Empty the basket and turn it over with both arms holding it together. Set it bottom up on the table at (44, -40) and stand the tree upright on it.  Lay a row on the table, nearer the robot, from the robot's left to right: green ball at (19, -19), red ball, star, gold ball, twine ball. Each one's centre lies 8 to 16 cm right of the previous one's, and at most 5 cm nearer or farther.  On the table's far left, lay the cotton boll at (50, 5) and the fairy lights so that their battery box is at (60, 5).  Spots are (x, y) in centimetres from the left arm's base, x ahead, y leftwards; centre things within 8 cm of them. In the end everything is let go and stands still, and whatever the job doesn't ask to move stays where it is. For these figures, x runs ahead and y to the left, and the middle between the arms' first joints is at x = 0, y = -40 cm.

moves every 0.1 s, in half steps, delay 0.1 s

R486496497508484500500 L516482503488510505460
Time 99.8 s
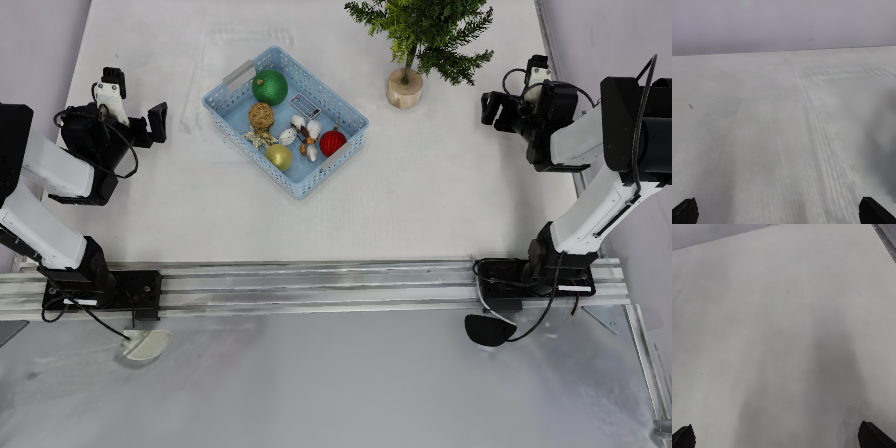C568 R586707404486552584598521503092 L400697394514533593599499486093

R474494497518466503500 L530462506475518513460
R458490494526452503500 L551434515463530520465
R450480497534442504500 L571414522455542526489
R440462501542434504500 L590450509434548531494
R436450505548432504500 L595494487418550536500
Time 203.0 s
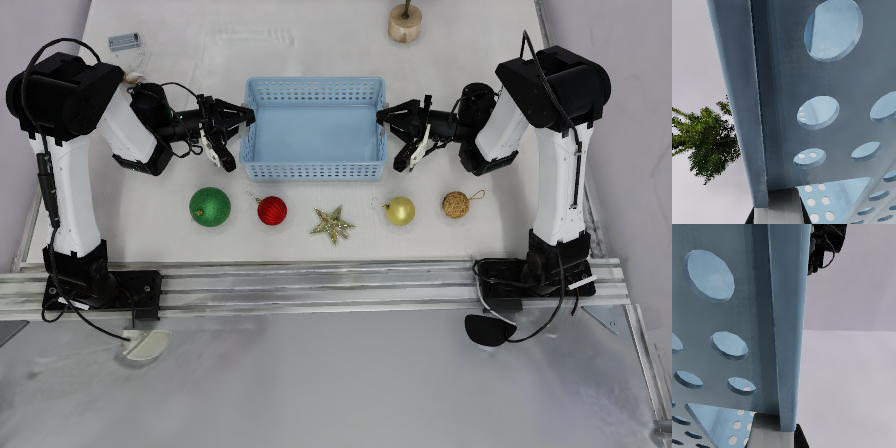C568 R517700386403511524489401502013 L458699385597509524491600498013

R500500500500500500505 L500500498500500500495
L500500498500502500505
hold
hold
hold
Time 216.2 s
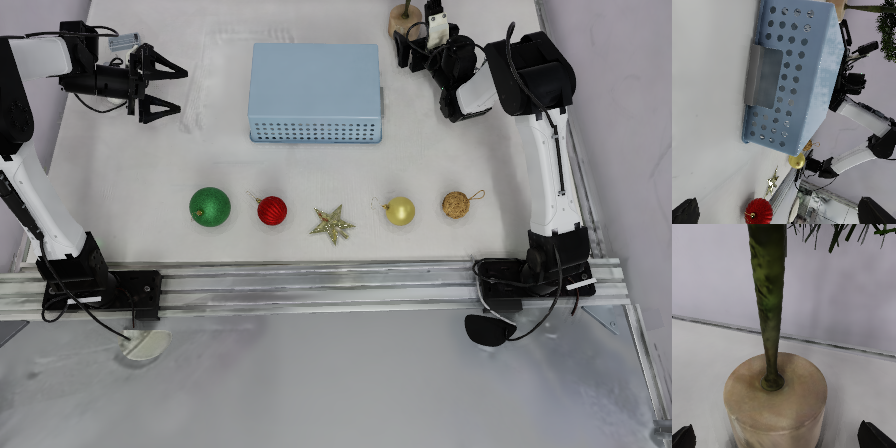C568 R539708457462512592592500539091 L423693395590541516538410519091

R482536537488500495500
R486532531488500495500
R491530528488500495500
R493528524490502495500
R497526516490502495500
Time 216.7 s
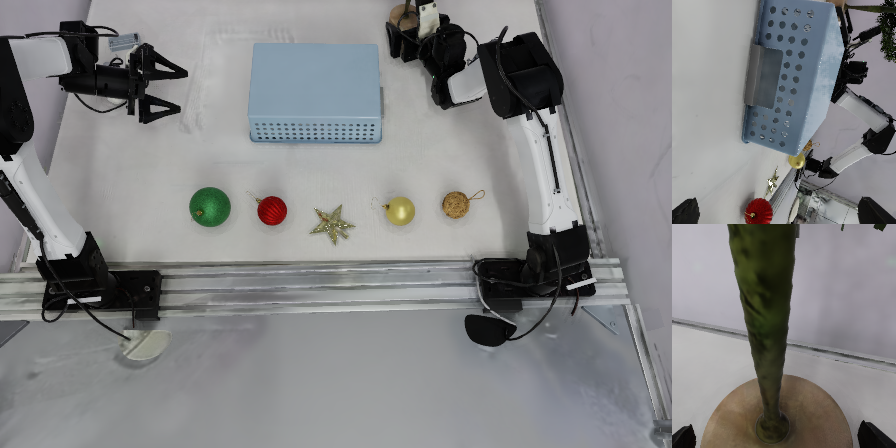C568 R536709463461513591592500539091 L423693395590541516538410519091

R497528512490502495500
R497526512490500495500
R497522516492502498500
R497522516492502498500
R497522514492502498500
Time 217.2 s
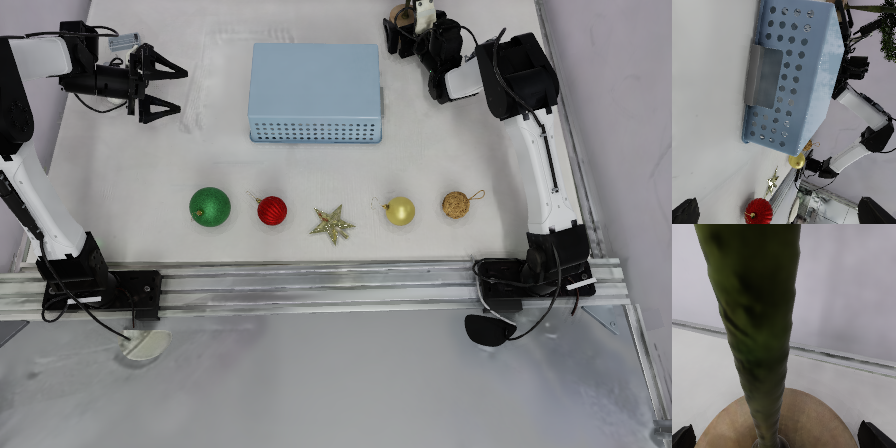C568 R535710467461514591592500539091 L423693395590541516538410519091

R500522508492502498500
R500522504492502498500
R502522500492502498500
R502520500494502498500
R504520500494502498500
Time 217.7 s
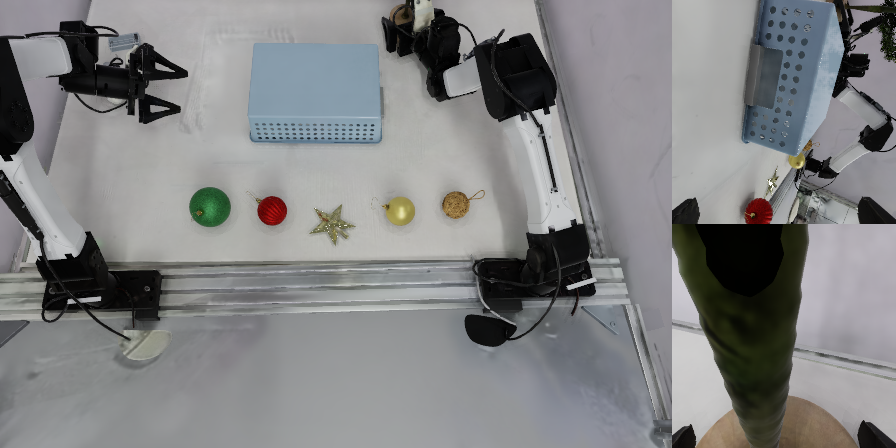C568 R534711468461515591592500539091 L423693395590541516538410519091

R504518500494502498500
R504516500
R502510500
R502504500498500500460
R500500500500500500460
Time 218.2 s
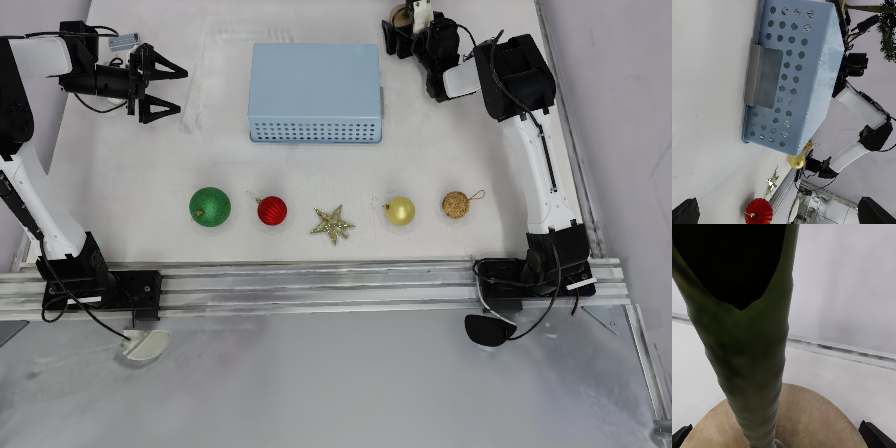C568 R535713468462518591592500539078 L423693395590541516538410519091

R500498500500500500460
R500498500500500500460
R500498500500500500460
R500498500500500500460
R500498500500500500460
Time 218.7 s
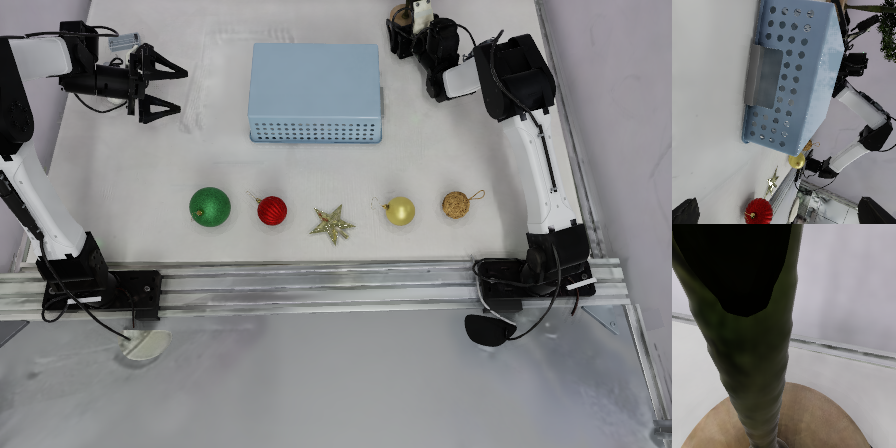C568 R534713468462518591592500539068 L423693395590541516538410519091

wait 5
R500476500
R500454498
R500412496
R500372494
R500328492
R498282494512500503490
R494250498522498507490
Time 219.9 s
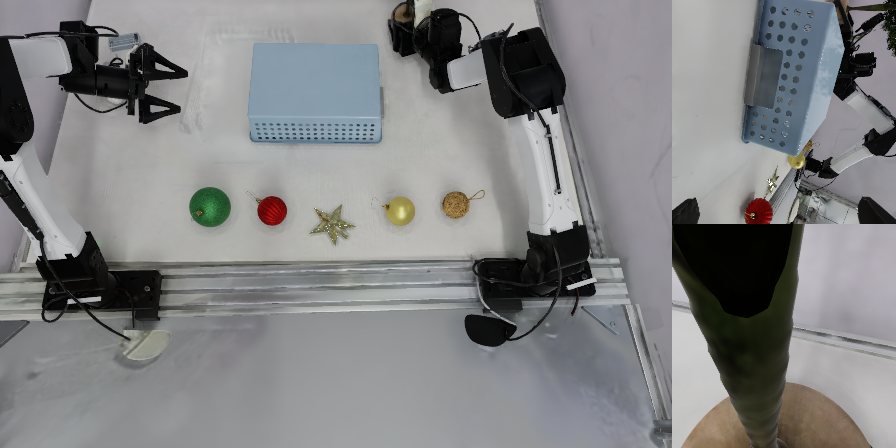C568 R535708466463530588592501538067 L423693395590541516538410519091

R492236496528498507490
R479266483526496507490
R467302470524494507490
R444344451522486507490
R427372434522478507490
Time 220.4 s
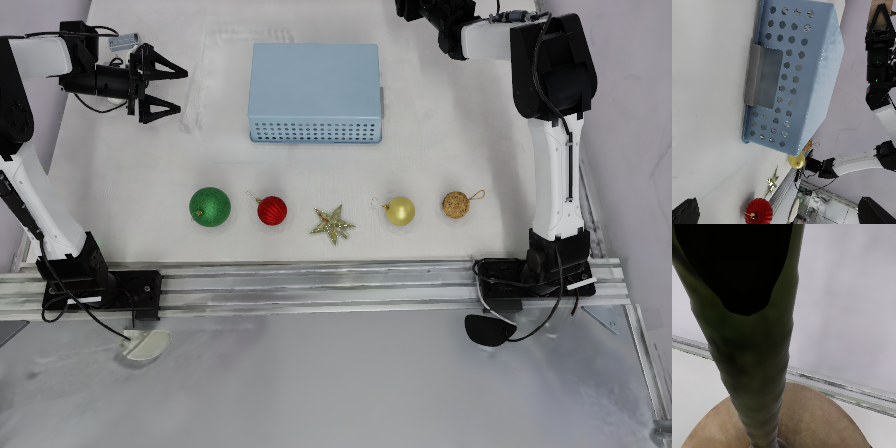C568 R532682463461528588592501540067 L423693395590541516538410519091

R410394411522472509490
R399406399522468509490
R387404392525464511490
R381392392529462516490
R379382394533462518490
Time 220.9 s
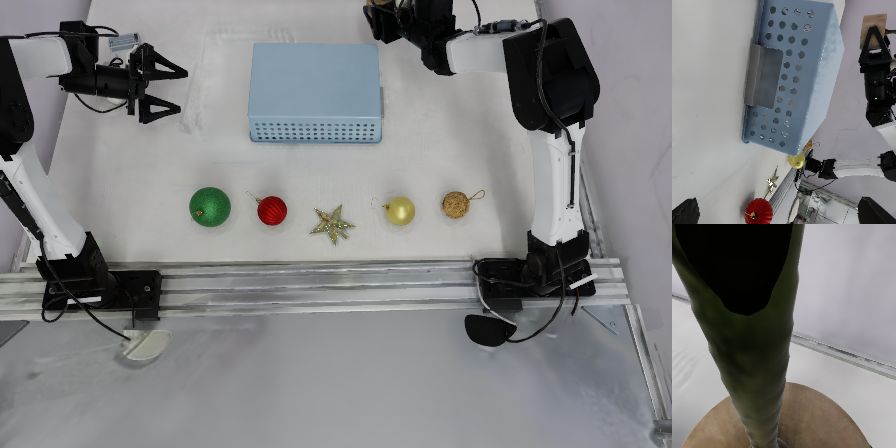C568 R514688444448536578584503554067 L423693395590541516538410519091

R383374396537462522490
R385370398537464524490
R385372398537464524490
R393374406535466526490
R402376413533468526490
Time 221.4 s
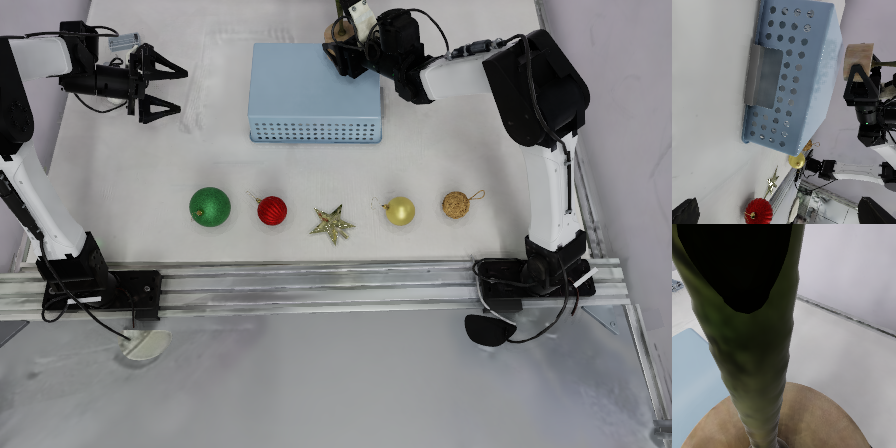C568 R491689423433536565571504571067 L423693395590541516538410519091

R425378434533474526490
R446378453531480526490
R471378476531488526490
R486378491531492526490
R492380498531494524490
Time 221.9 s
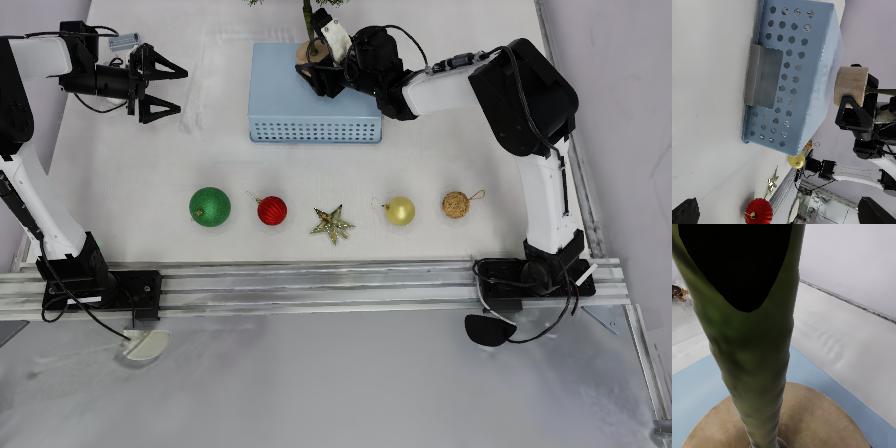C568 R482688413426534558563504577067 L423693395590541516538410519091

R494380498529494524490
R494382498529494524490
R494382498529494524490
R494384500529494524490
R494398502527496521490
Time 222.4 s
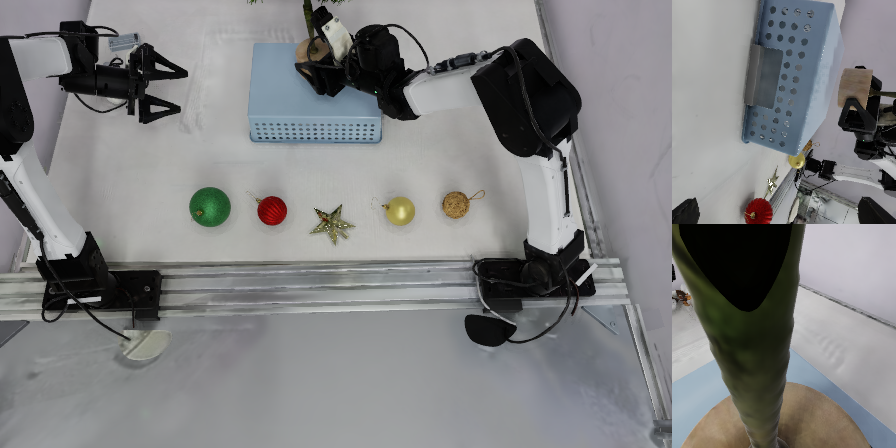C568 R481683413424530558562503579067 L423693395590541516538410519091

R496424504521498517490
R498462504513500511490
R500496504
R500514504
R502520502
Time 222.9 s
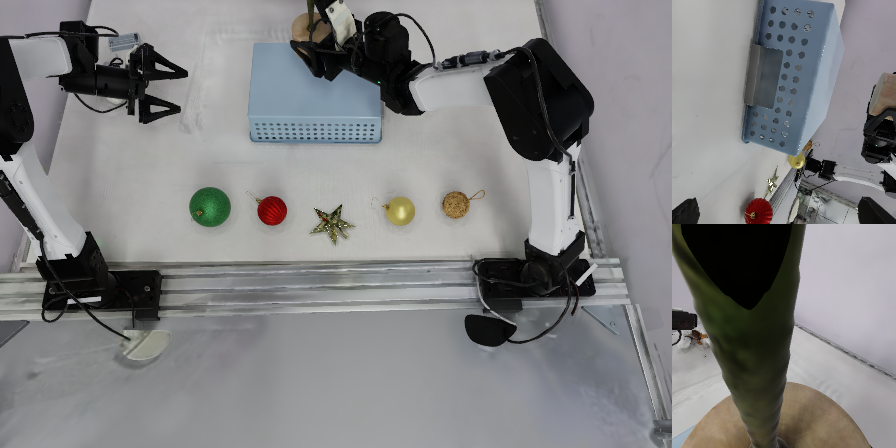C568 R480671413421516560560500580067 L423693395590541516538410519091

R502520504
R500520504
R500520504
R500518504
R500518504
R500518504
R500516504
R500514502
R502506502
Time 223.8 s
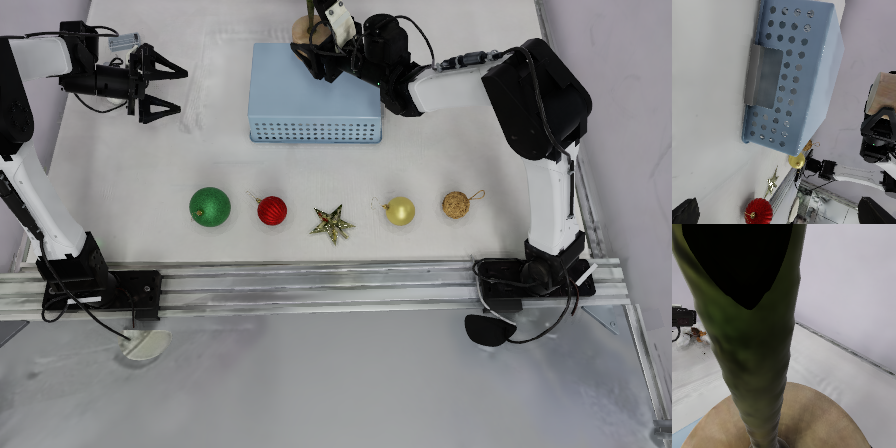C568 R480673413421517559560500580067 L423693395590541516538410519091

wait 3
R500518500
R500538500
R500560500
R502572500
R502568498
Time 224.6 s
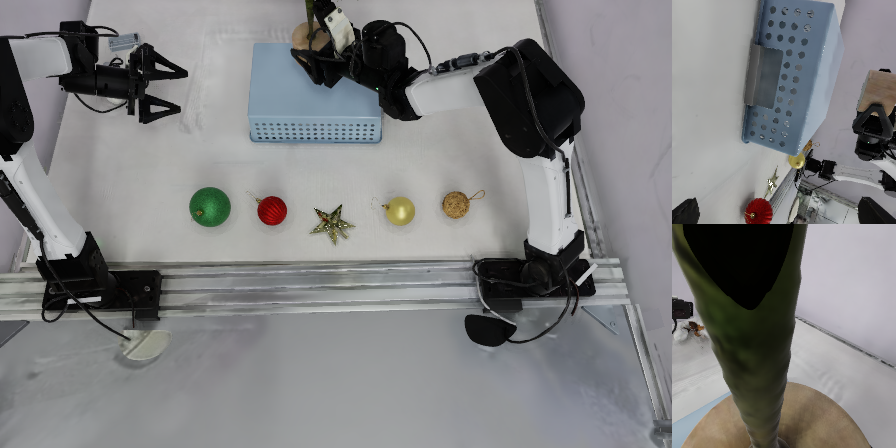C568 R480681413422520559560501580067 L423693395590541516538410519091

R502538498
R500514500506500504490
R500500502508500506490
R500502502508500506490
R500508502506500506490
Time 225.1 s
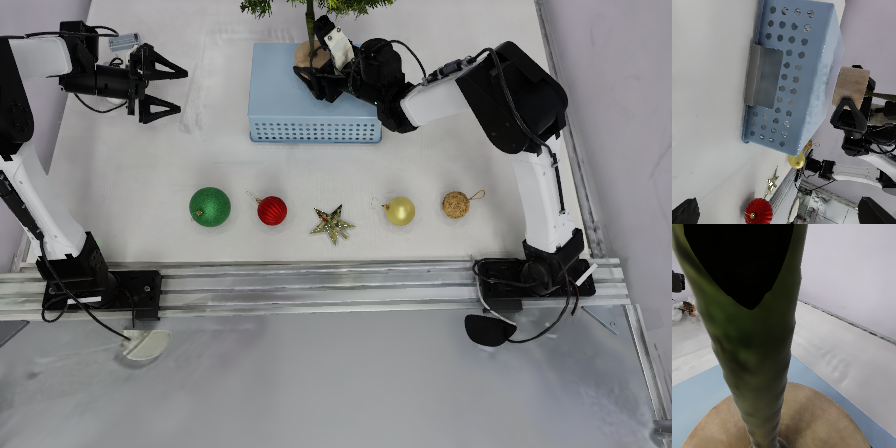C568 R480688413422521559560501580067 L423693395590541516538410519091

R502516500
R502516498
R502514498
R502514498
R502510498
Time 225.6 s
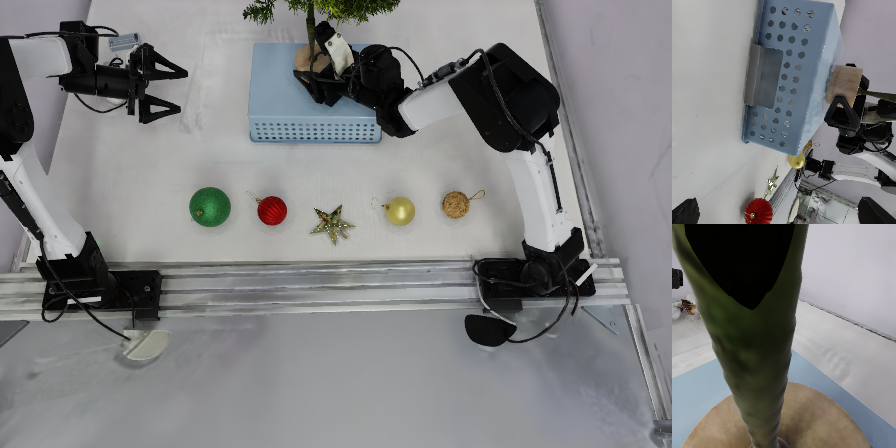C568 R480691413422520559560501580067 L423693395590541516538410519091

R502506498
hold
R502500498502500502526
R502502498502500502526
R502502498502500502524
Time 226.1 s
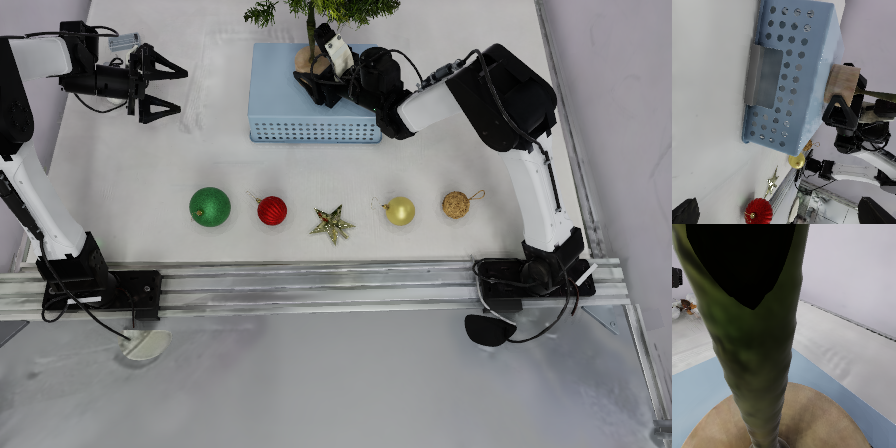C568 R480691413421517559560500580080 L423693395590541516538410519091

R504518496
R504532496492500492500
R504536494490500491500
R504534494490500491500
R504532496490500491500
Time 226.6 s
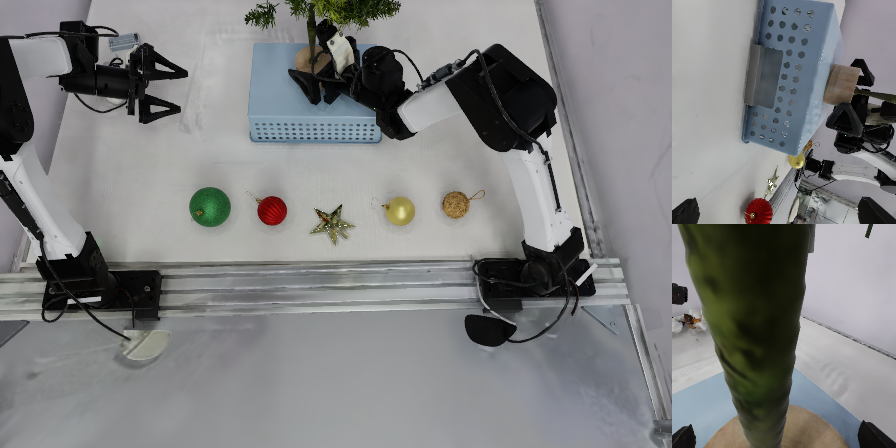C568 R480688413421513560560500580092 L423693395590541516538410519091

R502526498492500492500
R500518498494500496500
R500510500
hold
hold
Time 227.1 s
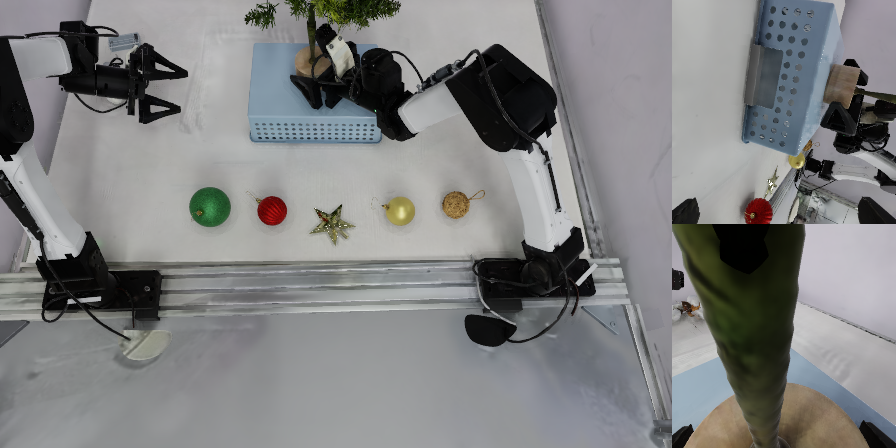C568 R480692413422518559560501580092 L423693395590541516538410519091

hold
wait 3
R498496500
R500496500
R521490483
R542486468500500500500
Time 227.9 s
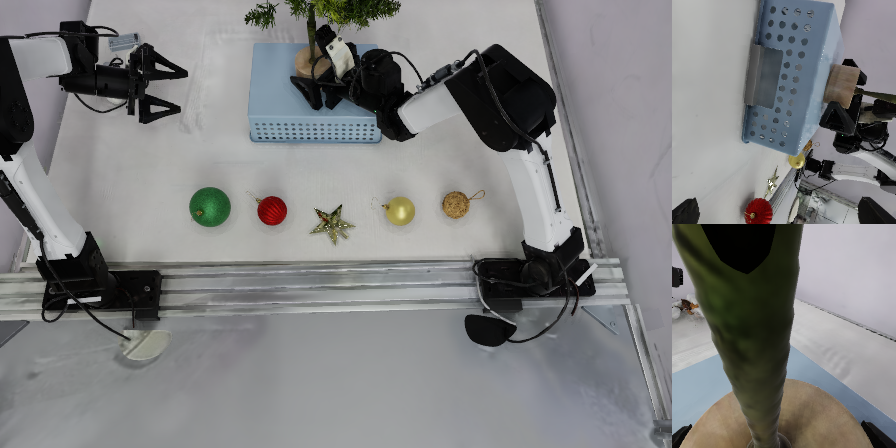C568 R480692413422518559560500580092 L423693395590541516538410519091

R573480442500498498500
R596472425
R606464417496496498500
R607454415
R602444421500494502500
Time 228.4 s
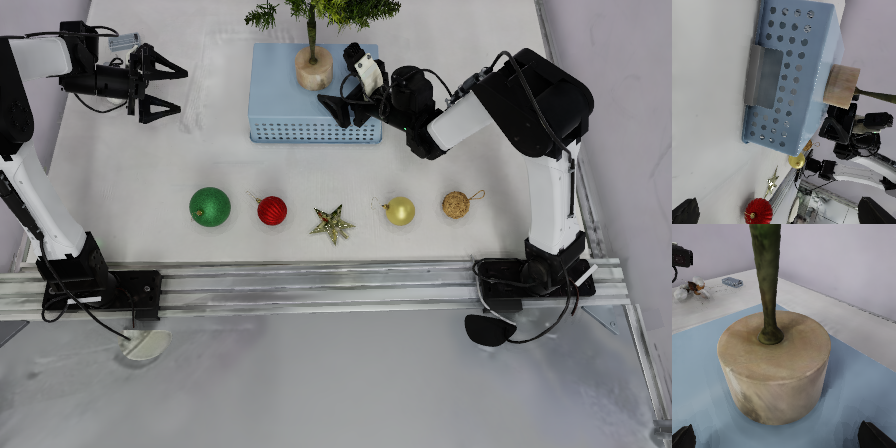C568 R499694399424525559561501579092 L423693395590541516538410519091

R602436425504494502500
R605434435504494500500
R609448438502494496500
R593468447498494492500
R575486452497492490500
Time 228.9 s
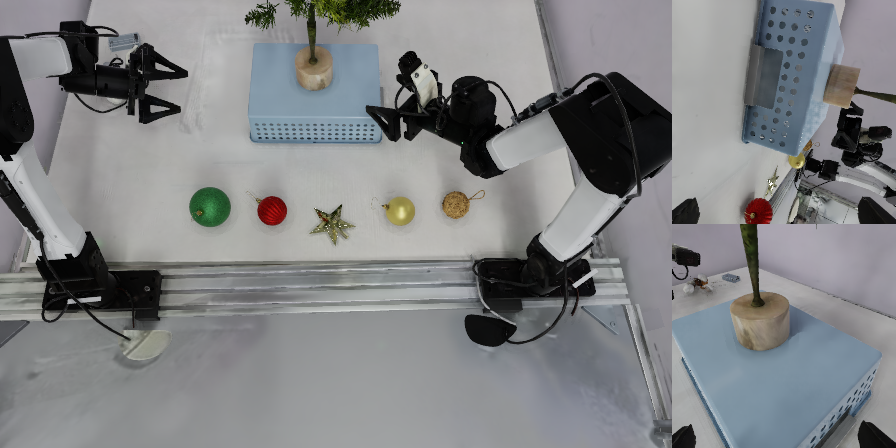C568 R523684389426525562564502577092 L423693395590541516538410519091

R538498464494490492500
R512508471494488494500
R497510478496490496500
R495506480498490496500
R495502484500492496500
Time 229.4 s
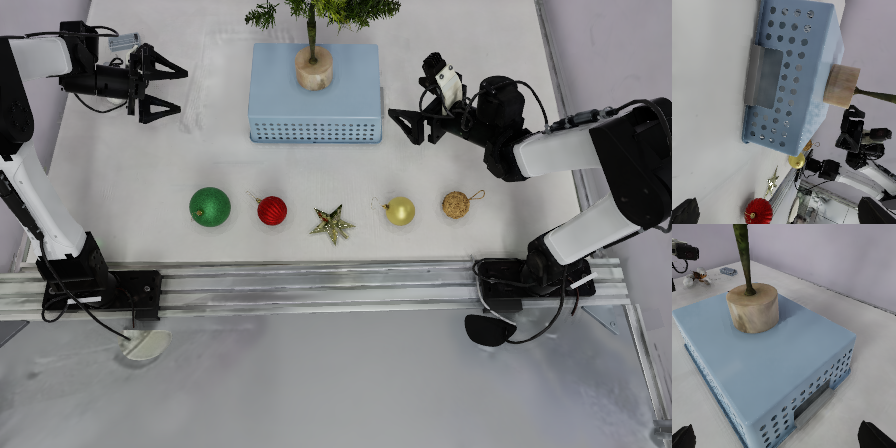C568 R528683386426529560563502577092 L423693395590541516538410519091

R495500484502492498500
R497496488502494498500
R496492492
R496490496
R498494500
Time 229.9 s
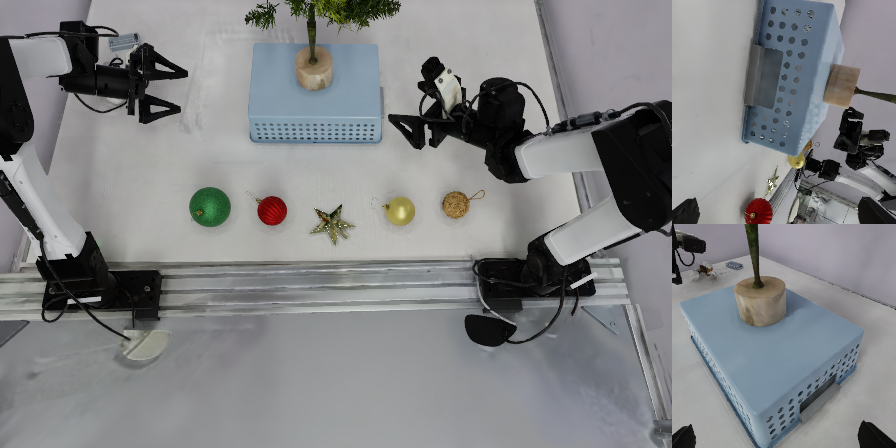C568 R528684384424530558561501579092 L423693395590541516538410519092

hold
hold
hold
hold
hold
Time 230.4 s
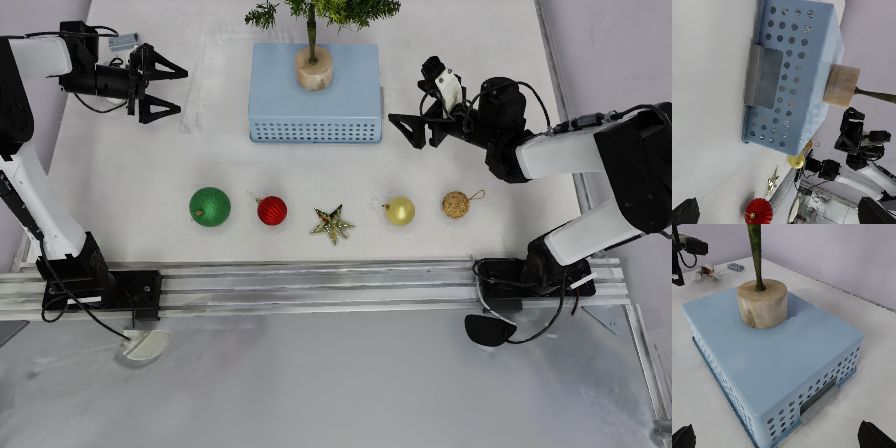C568 R528683384424530558561501579092 L423693395590541516538410519092

hold
hold
hold
hold
hold
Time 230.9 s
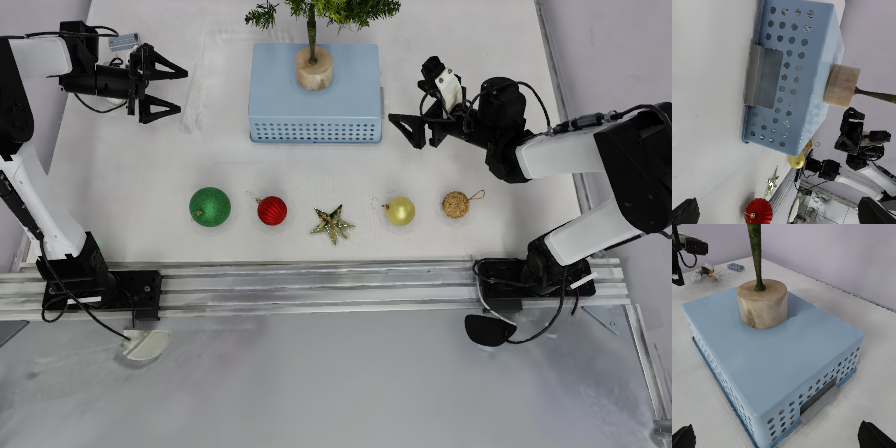C568 R528683384424530558561501579092 L423693395590541516538410519092

hold
hold
hold
hold
hold
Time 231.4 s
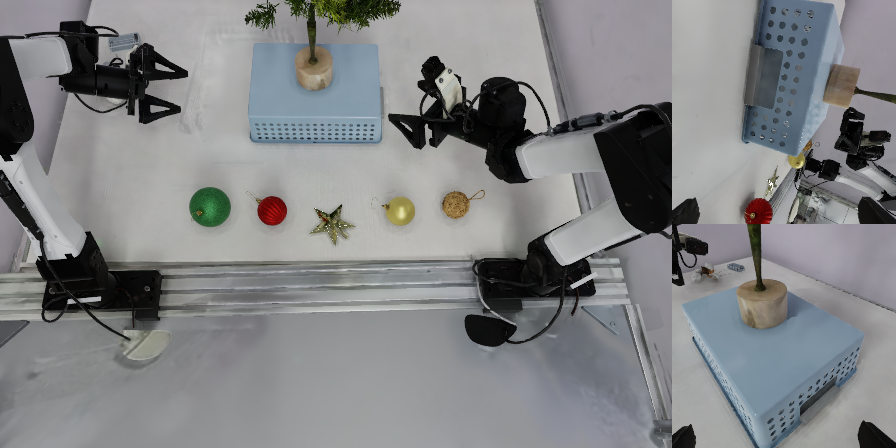C568 R528683384424530558561501579092 L423693395590541516538410519092

done
